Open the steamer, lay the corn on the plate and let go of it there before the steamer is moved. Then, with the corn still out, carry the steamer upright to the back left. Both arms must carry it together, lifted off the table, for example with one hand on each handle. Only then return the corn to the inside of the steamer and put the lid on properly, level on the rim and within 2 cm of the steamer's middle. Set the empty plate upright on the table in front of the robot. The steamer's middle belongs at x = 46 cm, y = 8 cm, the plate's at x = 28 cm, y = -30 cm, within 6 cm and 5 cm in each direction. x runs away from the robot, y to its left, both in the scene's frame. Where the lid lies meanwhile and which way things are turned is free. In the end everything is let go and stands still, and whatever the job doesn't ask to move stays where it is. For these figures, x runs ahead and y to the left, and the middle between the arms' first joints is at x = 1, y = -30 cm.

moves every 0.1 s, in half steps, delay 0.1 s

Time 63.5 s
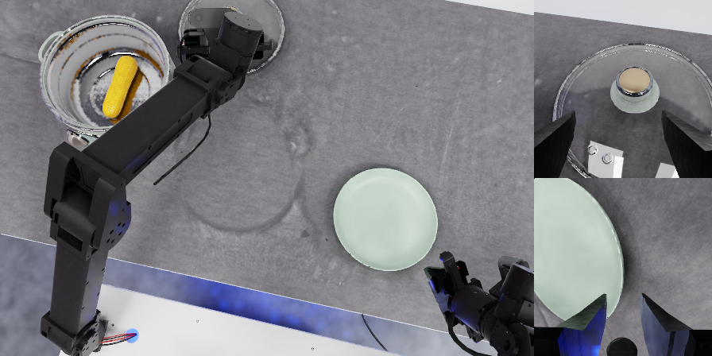C575 R569685257476586544541550424026 L477675374489555583599506510067

L511512512509492496500
L512514508507494496500
L508506511507494496500
L506504511507494496500
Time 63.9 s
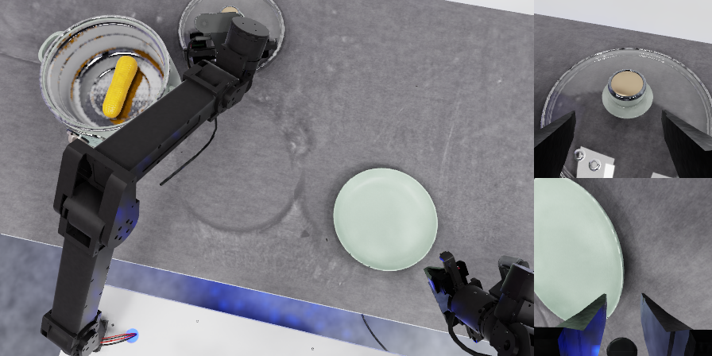C575 R569685257476586544541550424026 L479677376488551585599503513067

L506508509508494498500
L508508509508496498500
L503504505
L499498504
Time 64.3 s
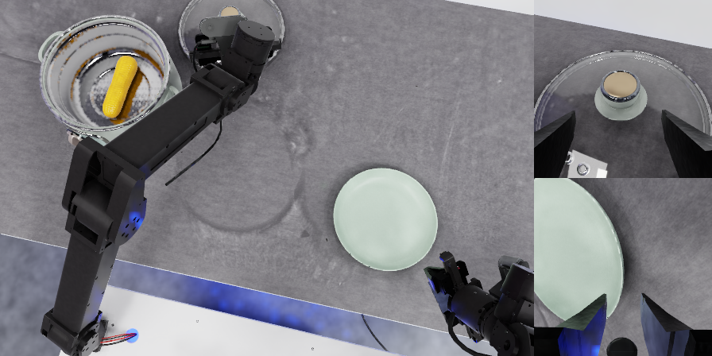C575 R569685257476586544541550424026 L481679377487549586599501514067

L496498503
L495500503
L496500503
L496500503
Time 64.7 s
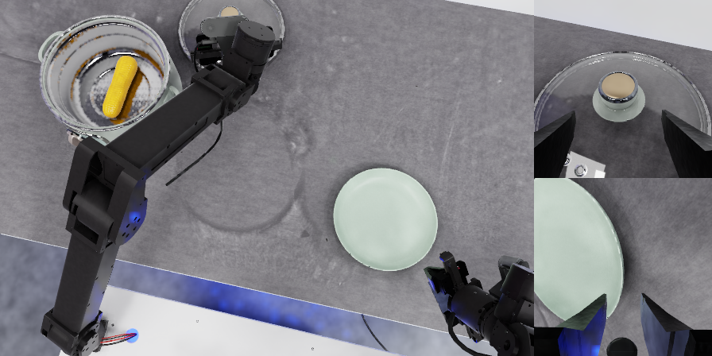C575 R569685257476586544541550424026 L481678377487548587599501514067

hold
hold
hold
hold
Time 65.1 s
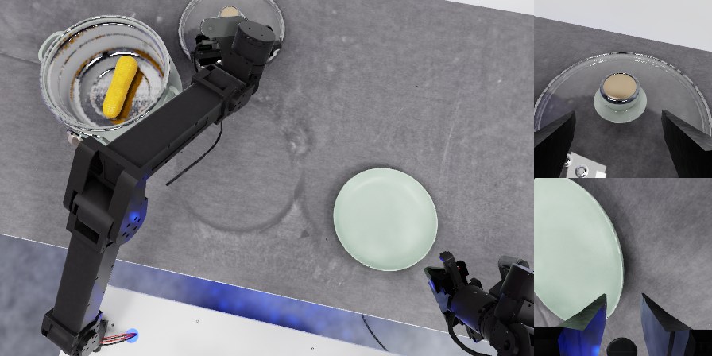C575 R569685257476586544541550424026 L481679377486548587599501515067

R494520511 L498514519
R488540523 L497530535
R487548527 L493540544
R492540528 L495536542
R496526521 L500522529
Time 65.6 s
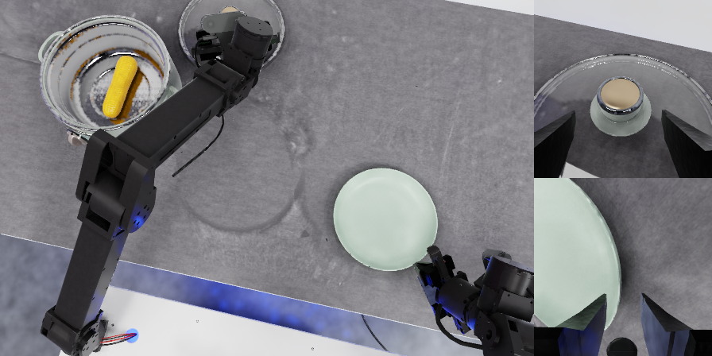C575 R567693260475587543541550424026 L480684384485547587599500517067

R499516515 L501516522
R498512511 L502516520
R498510509 L500518518
R499508506 L499518515
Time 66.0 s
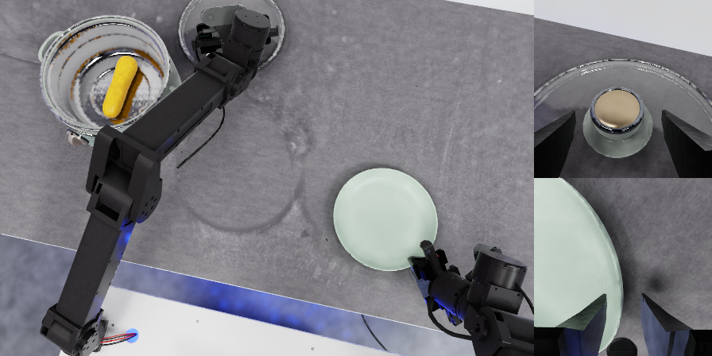C575 R566696262476586544541550424026 L479686389486546587599500516067

R499506504 L501514512
R500504502 L501512512
L501514512
L500516510
